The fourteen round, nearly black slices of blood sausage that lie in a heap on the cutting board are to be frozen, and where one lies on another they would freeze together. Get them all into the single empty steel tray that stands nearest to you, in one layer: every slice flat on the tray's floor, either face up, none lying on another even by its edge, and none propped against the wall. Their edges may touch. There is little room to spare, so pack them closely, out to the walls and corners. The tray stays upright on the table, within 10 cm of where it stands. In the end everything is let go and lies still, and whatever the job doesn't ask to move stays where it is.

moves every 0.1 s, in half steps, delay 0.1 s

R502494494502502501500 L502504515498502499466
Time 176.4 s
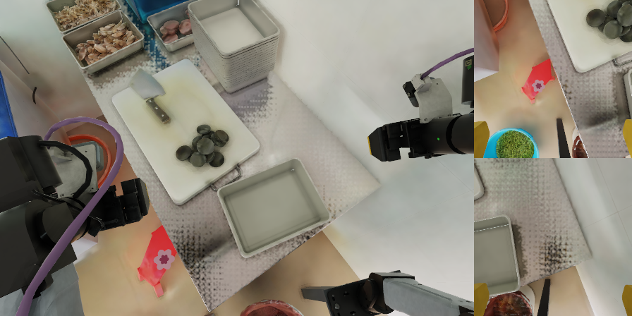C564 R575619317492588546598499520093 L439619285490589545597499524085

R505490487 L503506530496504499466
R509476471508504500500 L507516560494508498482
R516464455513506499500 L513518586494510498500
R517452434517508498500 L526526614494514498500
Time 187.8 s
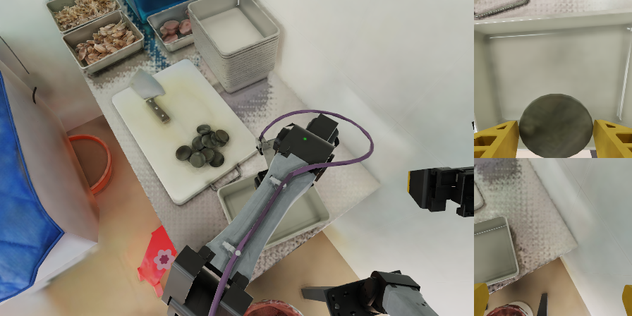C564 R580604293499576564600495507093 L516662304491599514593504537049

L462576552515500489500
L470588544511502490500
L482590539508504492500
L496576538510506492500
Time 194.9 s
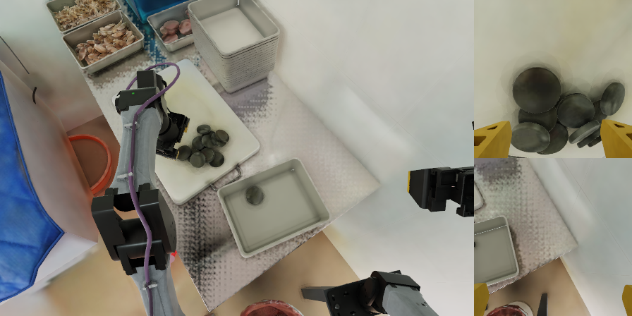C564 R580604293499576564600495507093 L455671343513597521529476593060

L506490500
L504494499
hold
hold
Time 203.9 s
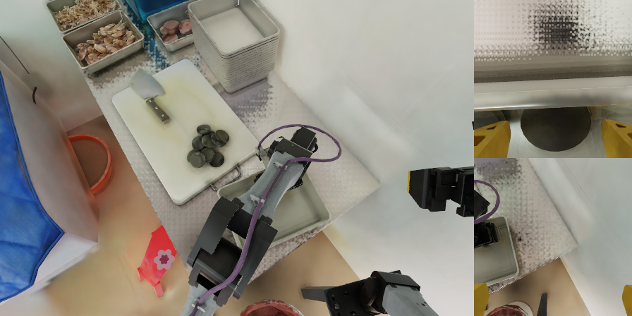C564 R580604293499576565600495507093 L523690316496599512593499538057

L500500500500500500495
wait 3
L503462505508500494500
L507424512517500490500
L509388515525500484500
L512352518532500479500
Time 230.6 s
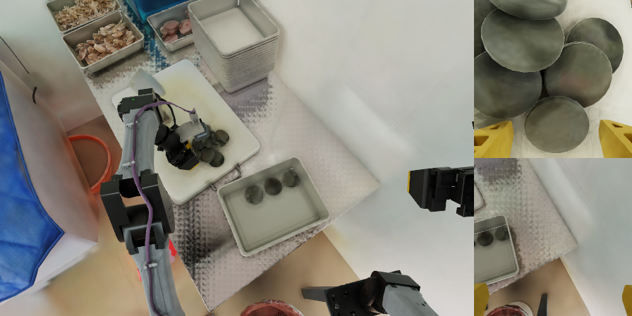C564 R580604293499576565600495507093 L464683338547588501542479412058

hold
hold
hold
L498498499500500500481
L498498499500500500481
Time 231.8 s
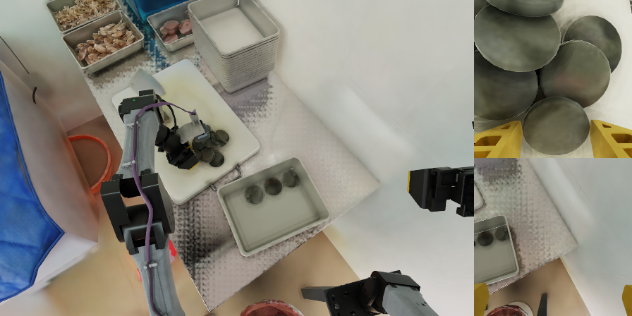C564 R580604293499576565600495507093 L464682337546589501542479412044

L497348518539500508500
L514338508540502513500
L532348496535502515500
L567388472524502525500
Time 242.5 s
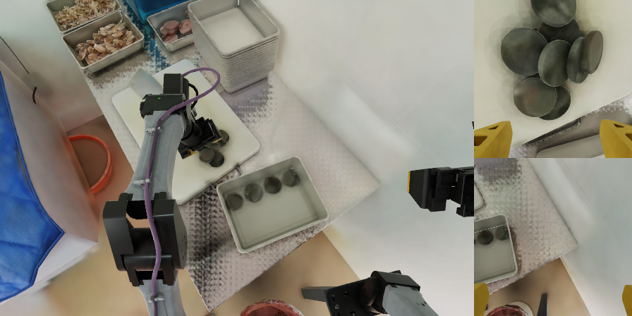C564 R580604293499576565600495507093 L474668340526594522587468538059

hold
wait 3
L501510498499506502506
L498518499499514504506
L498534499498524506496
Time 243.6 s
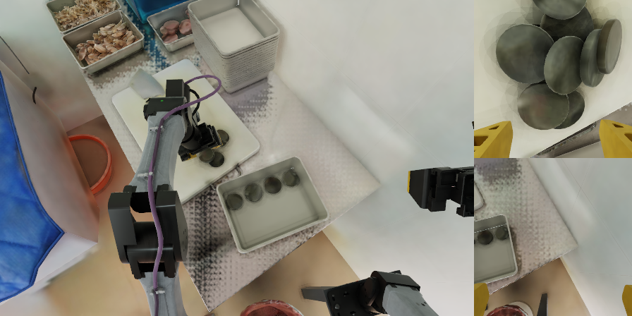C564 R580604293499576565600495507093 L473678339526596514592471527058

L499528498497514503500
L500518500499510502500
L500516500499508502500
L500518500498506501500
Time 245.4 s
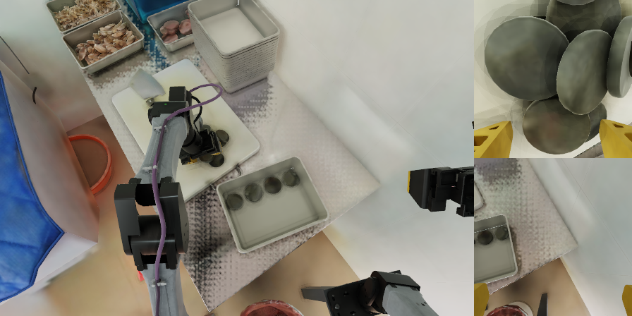C564 R580604293499576565600495507093 L473683338526596510593472523058

hold
hold
hold
L499500502500500500481
L499500502500500500481
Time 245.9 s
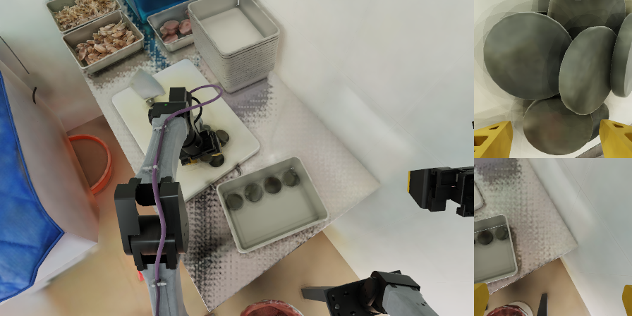C564 R580604293499576565600495507093 L473683338526596510593472523048

L499500502500500500489
L499500502500500500495
L499500502500500500495
L499498502500500500495
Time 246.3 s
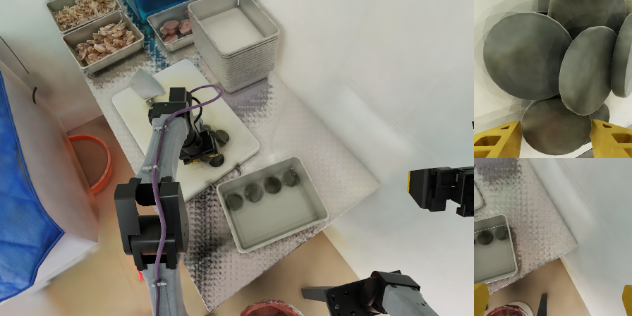C564 R580604293499576565600495507093 L473683338526596510593472523045

L498460506510500501505
L499420512518500501500
L501388511527500501500
L503354513534500503500
L526342503534498503500
L548348490528496503500
L588390465509494506500
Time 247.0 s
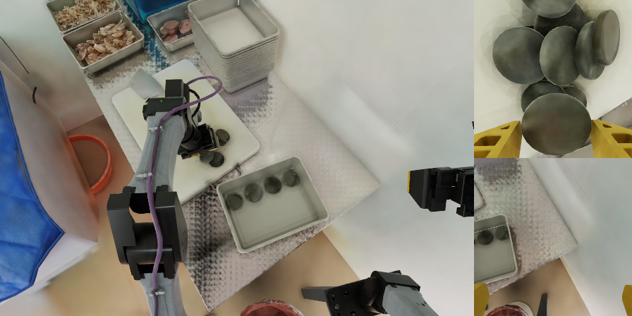C564 R580604293499576565600495507093 L474669339525594521593471520045

L622432443492492508500
L640458416480488513500
L639460402477484517500
L621456391480478522500
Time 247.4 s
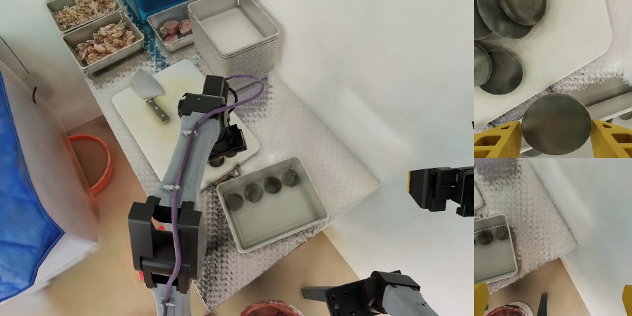C564 R580604293499576565600495507093 L499667330521597511595477519045

L604450385483476527500
L582466391484476531500
L566480397485476533500
L539504421491478527500
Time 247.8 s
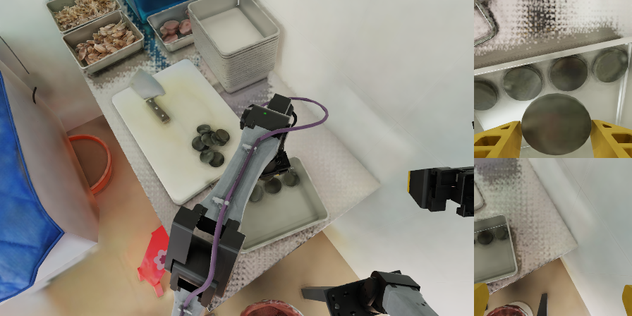C564 R580604293499576565600495507093 L519668313508600500597492523045

L521532443496478524500
L496562466497482518500
L487578488503484513500
L489572503507488506500
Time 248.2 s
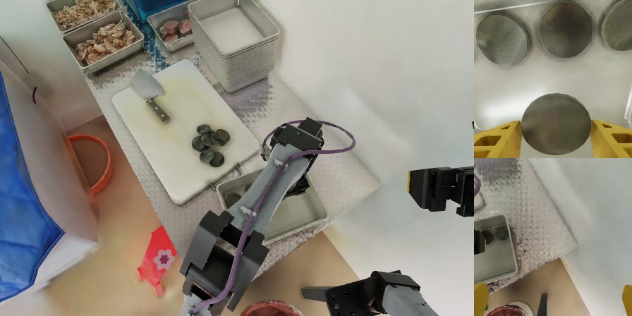C564 R580604293499576565600495507093 L522677304499600494596503528045

L493564511510490503500
L495546511510492501500
L496534509510494503500
L496516509508494502500
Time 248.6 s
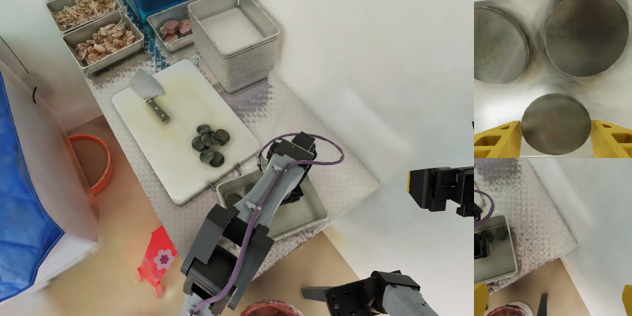C564 R580604293499576565600495507093 L522687304499600496596502529045

L494504509507494504500
L492500506505494503500
L491498502503494505500
L490498499503494505500
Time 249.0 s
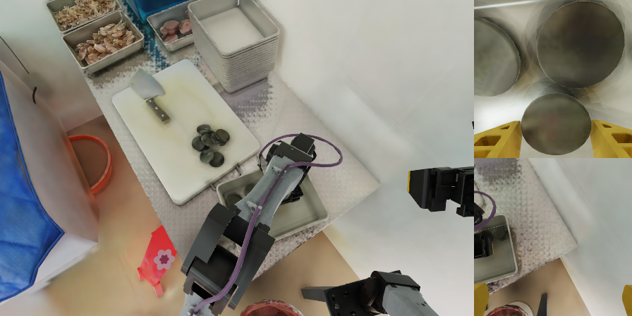C564 R580604293499576565600495507093 L523688305500600497596500529045

L488498497502494507500
L490498497503496505500
L492496498
L496494501
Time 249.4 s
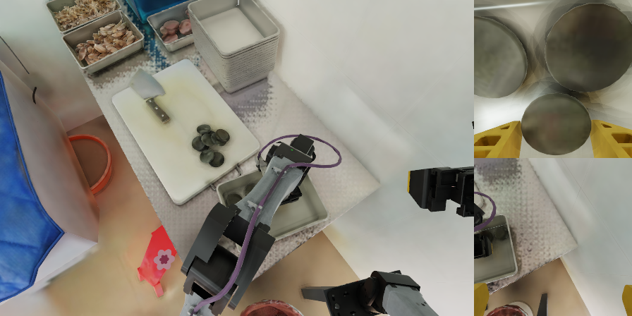C564 R580604293499576565600495507093 L521689304498600497595503531045

L499490502
L501488502
L503488503
L503490503
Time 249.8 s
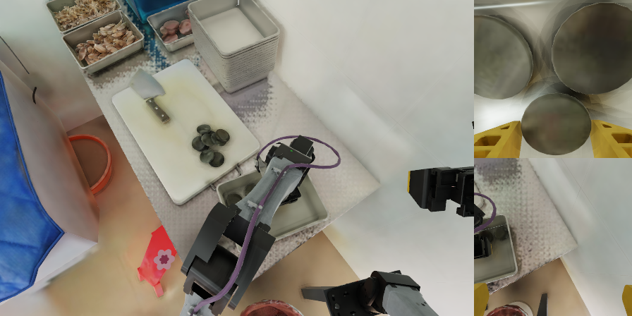C564 R580604293499576565600495507093 L521689304497600498595503532045

L503490503
L501490502
L501490502
L501490502
L502492501
L502494501
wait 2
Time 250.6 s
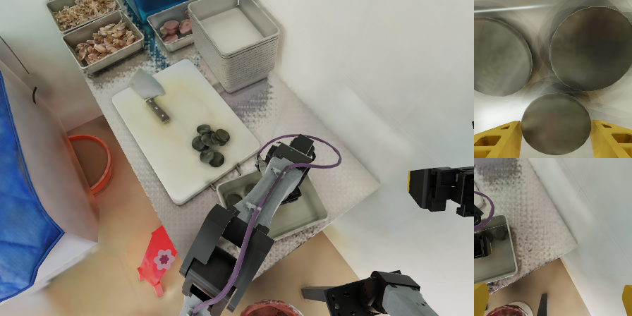C564 R580604293499576565600495507093 L521688305498600499595502532045

hold
L499508498498500501500
L499516498495500503500
L497518495495500503500
L497522495493500504500
L497522495493500504500
L497522495493500504500
L497522495493500504500
L497522495493500504500
L497520495493500504500
L499518496495500503500
L499510496
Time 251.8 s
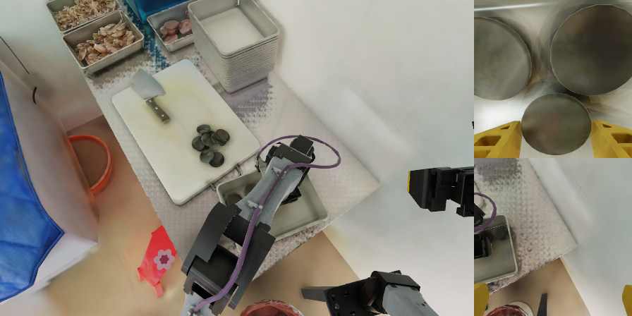C564 R580604293499576565600495507093 L521690304496600497595504532045

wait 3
L494500507501498498500
L487500517502494499500
L486500523505492497500
L483498527505492495500
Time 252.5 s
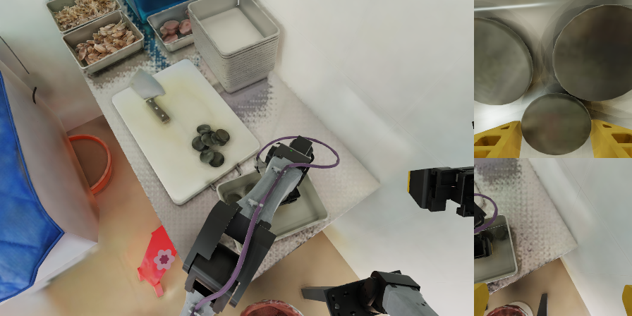C564 R580604293499576565600495507093 L520690305496600497594504533045

L490498522505494497500
L497500518505496497500
L505500514505498497500
L505500512505500497500
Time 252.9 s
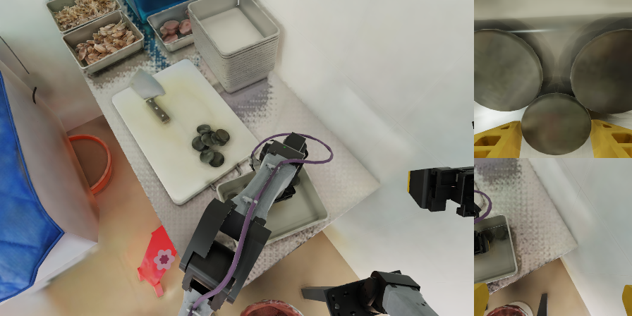C564 R580604293499576565600495507093 L518690307497600497594504535045

L505500512
L505500512505500497500
L505500512
L503500511
L504500509
L500500506
hold
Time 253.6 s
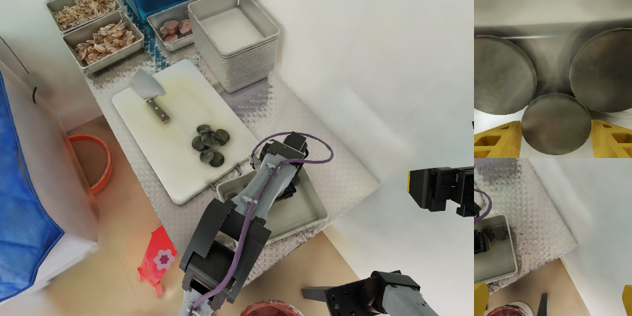C564 R580604293499576565600495507093 L519690308498600499594502535045

hold
hold
hold
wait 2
L501500498500500500514
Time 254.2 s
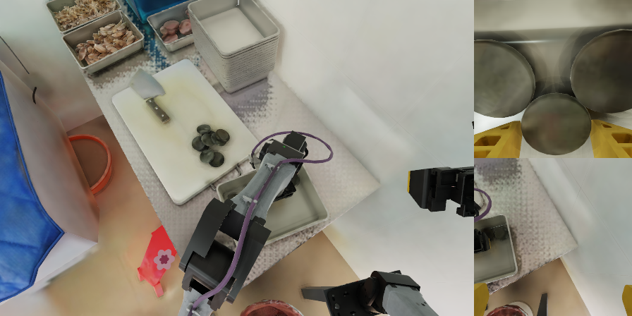C564 R580604293499576565600495507093 L518690308498600499594502535047

hold
hold
L501500498500500500490
L501500498500500500490
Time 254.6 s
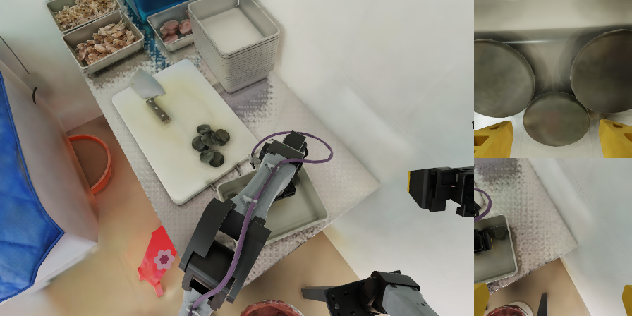C564 R580604293499576565600495507093 L518690308498600499594502535054

L501500498500500500494
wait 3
L503462505508500494500
L507424512518500488500
L509388515527500484500
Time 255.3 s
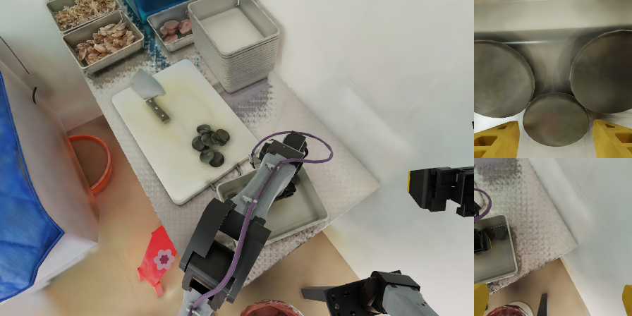C564 R580604293499576565600495507093 L519688309499600501594500535049

L510356517534500480500
L504346517537500479500
L496356515534500480500
L470408536521498489515
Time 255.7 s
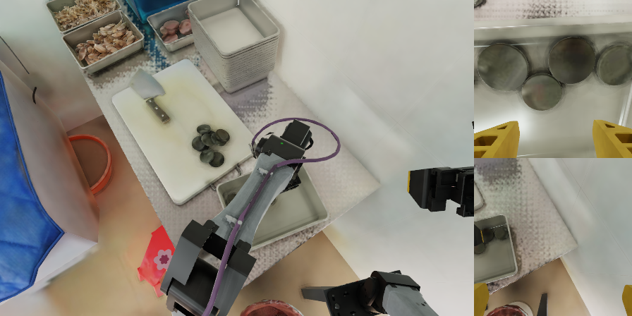C564 R580604293499576565600495507093 L520670311508598516593487535049

L444452558513498499515
L406476585507498504508
L380492597504500509500
L367504589501502513500
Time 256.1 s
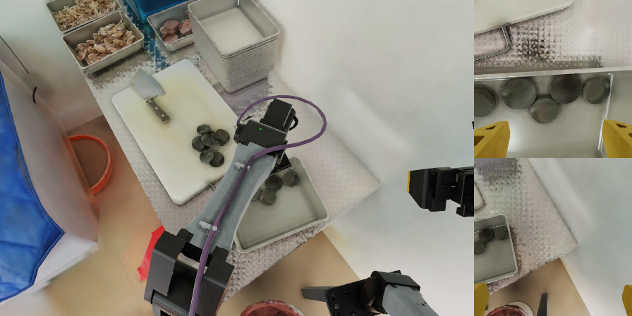C564 R580604293499576565600495507093 L504664327508597525590483539063

L371506576498506514500
L389502554496508514500
L406498544497510512500
L434516524493510511500
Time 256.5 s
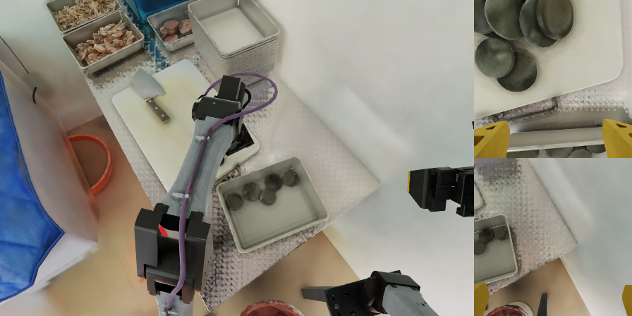C564 R580604293499576565600495507093 L486665338503597525590487541063

L454532511489510510500
L477538500488508507500
L490536497488508505500
L497518497493506502500
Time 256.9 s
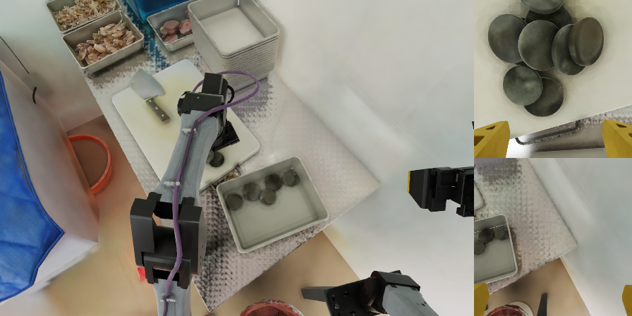C564 R580604293499576565600495507093 L481671339501598520591491540063

L499504498498504501500
L499496498
L499496498
L499496498
L499496498
L499496498
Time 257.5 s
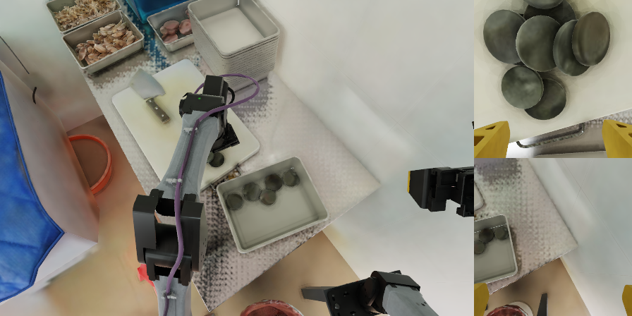C564 R580604293499576565600495507093 L481671339501598519592492539063

L499496498
hold
hold
hold
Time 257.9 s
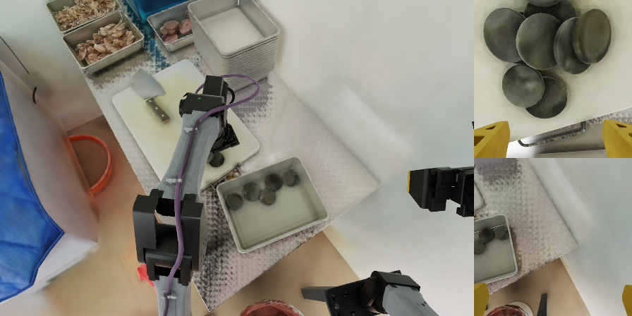C564 R580604293499576565600495507093 L481671338501598519592492538063

hold
hold
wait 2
L489482503504494493491
L480464507510486484491
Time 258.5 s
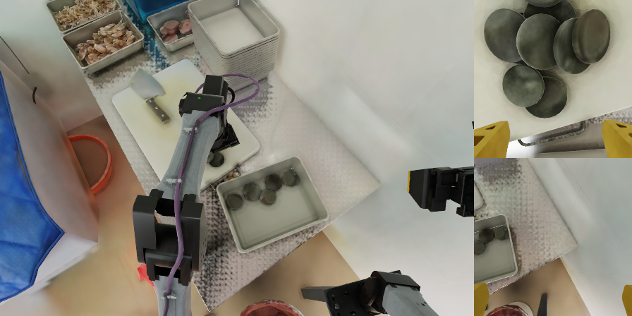C564 R580604293499576565600495507093 L481671338501598519592492538059

L464468509510474470495
L458474510509466457500
L472514503500468461500
L492552500492476467500
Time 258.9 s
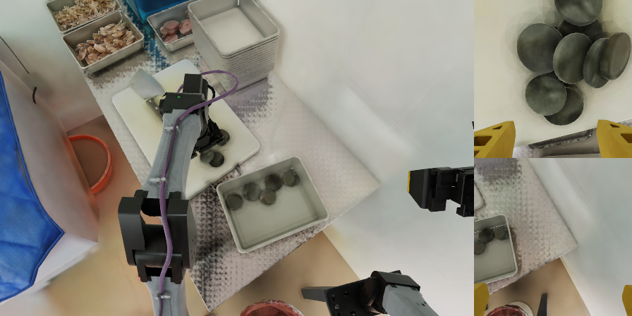C564 R580604293499576565600495507093 L469672339509598518583482553054

L515556500491488477500
L529556501492494481500
L527548501493496486500
L523538500495498488500
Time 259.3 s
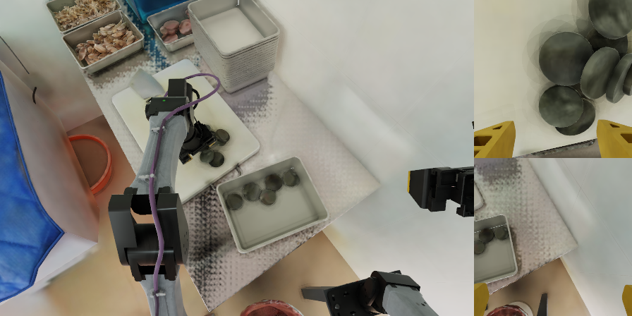C564 R580604293499576565600495507093 L470676338514598516580480556054

L520528501496498491500
L520524501498498491500
L520524501498498491500
L518524501498498491500
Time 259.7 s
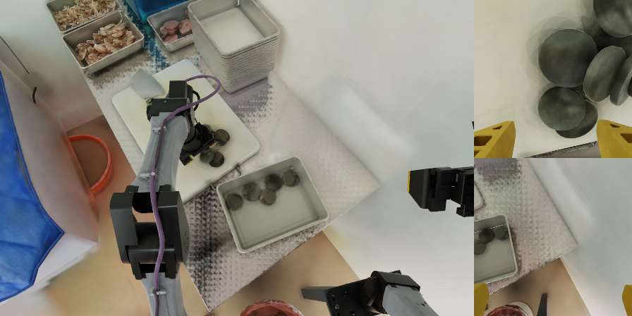C564 R580604293499576565600495507093 L470677339515598516579478557054

L517530498496498493500
L513532497493498496500
L511526499494500498500
L509520498
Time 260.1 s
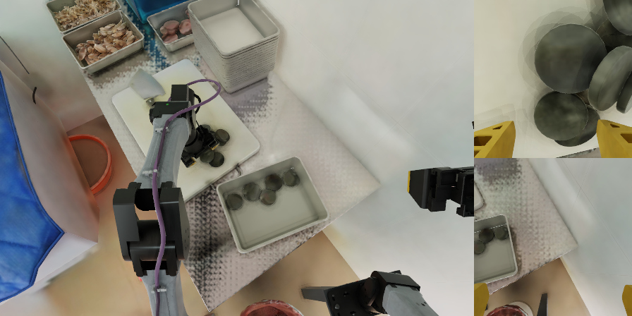C564 R580604293499576565600495507093 L471681338517598513578479558054

L506512500498500499500
L504510499
L505512497496500499500
L505516495
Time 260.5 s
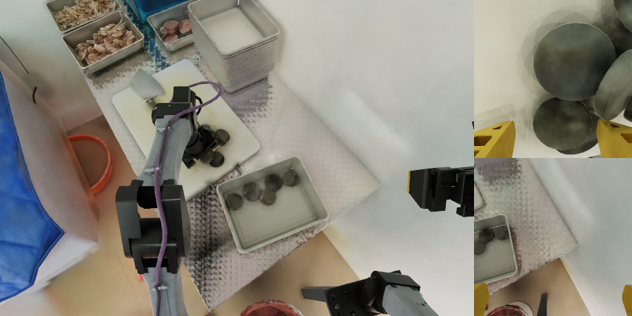C564 R580604293499576565600495507093 L471683338517598513578479558054

L503514495
L503510495
L503508495
L503508495
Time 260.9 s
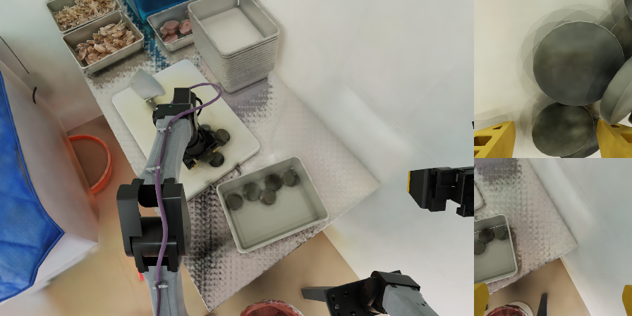C564 R580604293499576565600495507093 L472684338517598512578479559054

L503508495
L502506494
L502506494
L502506494
L502506494
L502506494
L502506494
L502468499504500501500
L501432504515500500500
L503406505520500501500
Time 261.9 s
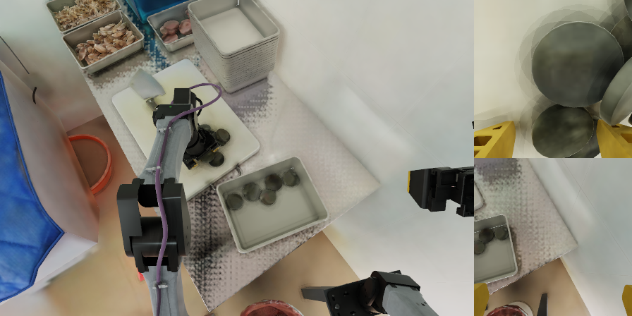C564 R580604293499576565600495507093 L472684338518598512578479559054

L502380509527500501500
L502370509531500502500
L500372508531500502500
L499394504525500500500
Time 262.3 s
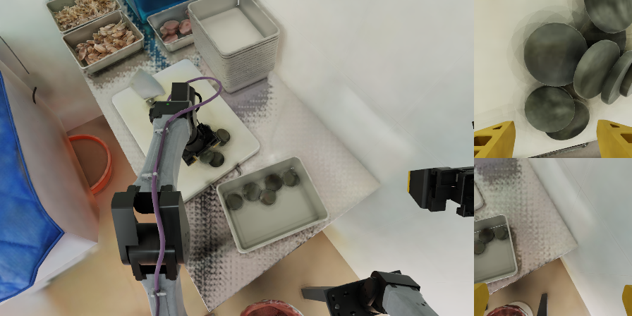C564 R580604293499576565600495507093 L472672340517596522578473556054

L498418499518500501500
L498464499506500502500
L499498498498500501500
hold
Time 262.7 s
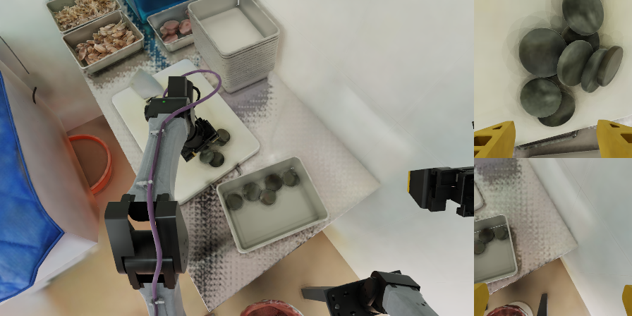C564 R580604293499576565600495507093 L472671340517596523578472556054

L499496498
L499494498
L499492498
L498492499
L498492499
L498492499
L498490501
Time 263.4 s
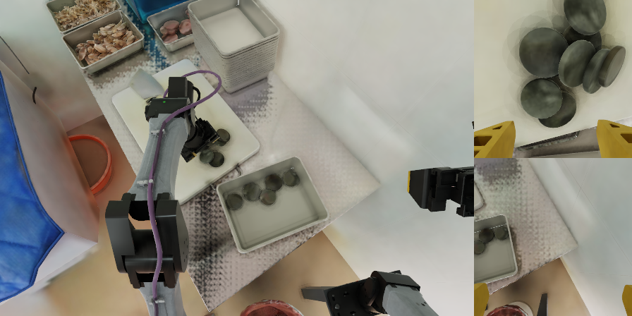C564 R580604293499576565600495507093 L472671339517596523578473556054

L499490504
L499490504
L499492504
hold
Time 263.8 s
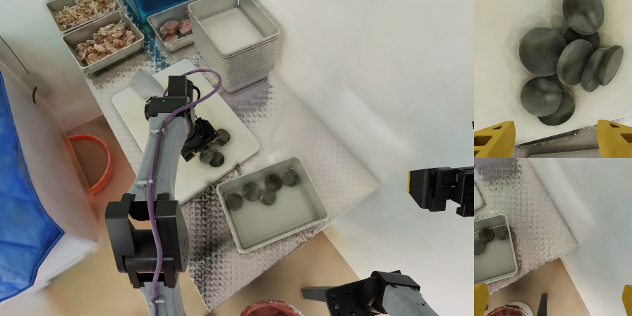C564 R580604293499576565600495507093 L472670340517596523578472556054

hold
L502516501498502499504
L506534500494502500500
L507556496488504499500
L508574492482504499500
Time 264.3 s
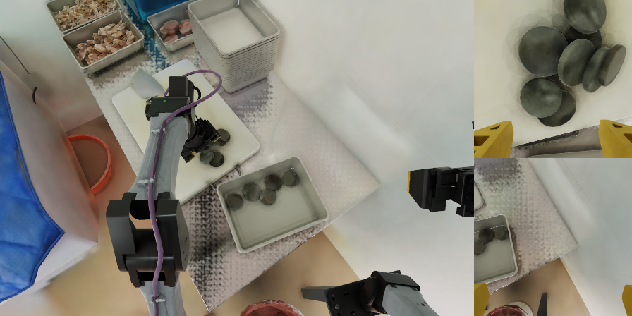C564 R580604293499576565600495507093 L473675339518597519579475556058

L504566491484502500500
L502548494490502499500
L501526498496502501500
L500516500
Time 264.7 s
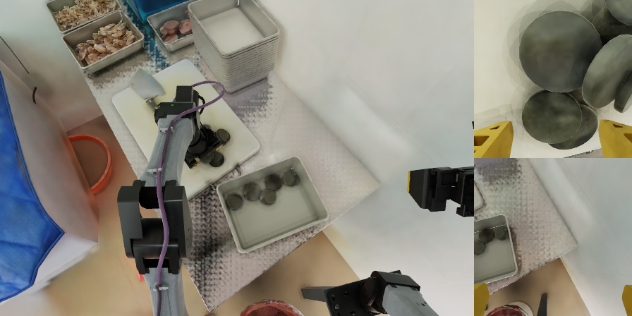C564 R580604293499576565600495507093 L473682338518598513579478558058

L499518498498502499500
L499520498496502499500
L499520498
L499520498
L498512499
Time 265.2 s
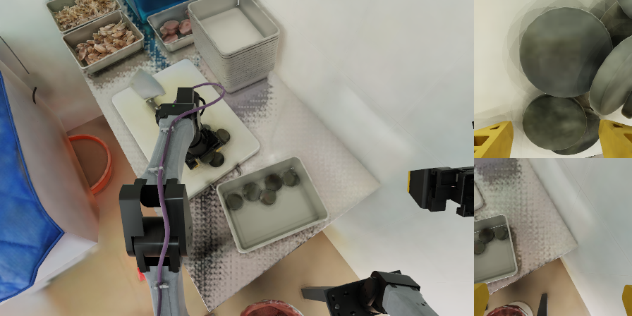C564 R580604293499576565600495507093 L474684338518598511579479558058

L498508499
L498508499
L498508499
L498508499
L498508499
L498508499
L499508498
L499508498
L499508498
L499506498
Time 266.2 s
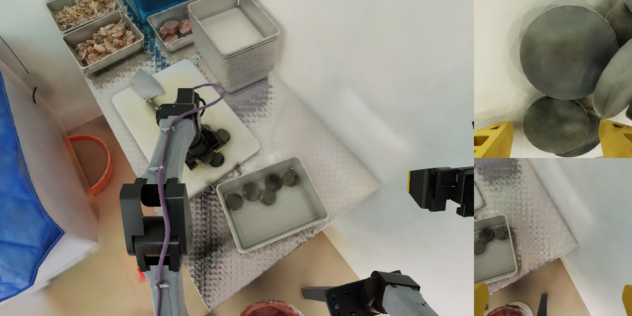C564 R580604293499576565600495507093 L474684338518598511579479558058

L498506499
L501506498
L501506498498500499491
L501506498498500499491
L500504500498500499494
hold
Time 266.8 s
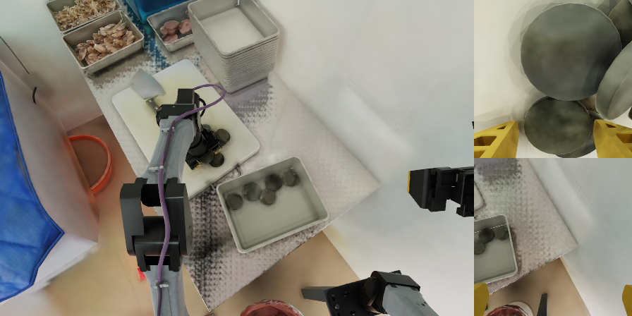C564 R580604293499576565600495507093 L473684338518598510579480557049

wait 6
L500502500500500500491
L500502500500500500491
L502502501500500500494
hold
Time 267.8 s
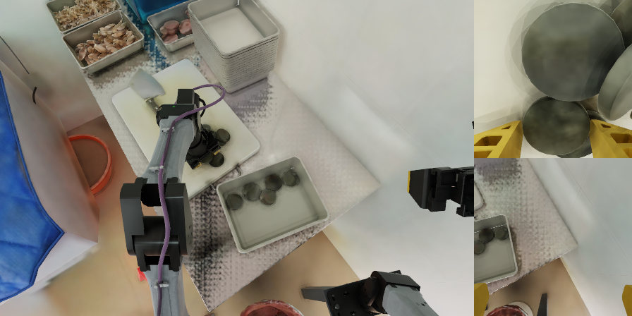C564 R580604293499576565600495507093 L473685337518598510579480557044

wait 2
L500460506510500501506
L499418512521500499500
L501380513529500499500
L503344513539500500500
L524328496539504502500
L543330476534506505500
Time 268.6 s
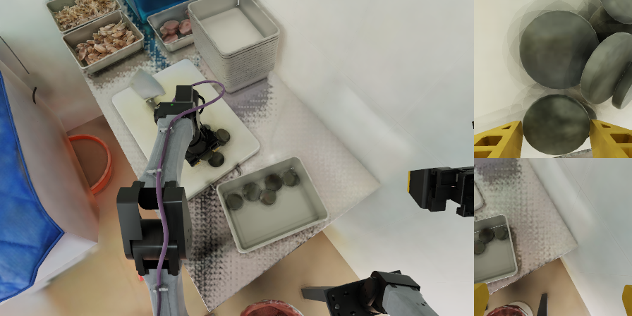C564 R580604293499576565600495507093 L474672339518596521580474554044

L579378436516514510500
L602426403500518516500
L607458367488518524500
L597466352484518529500
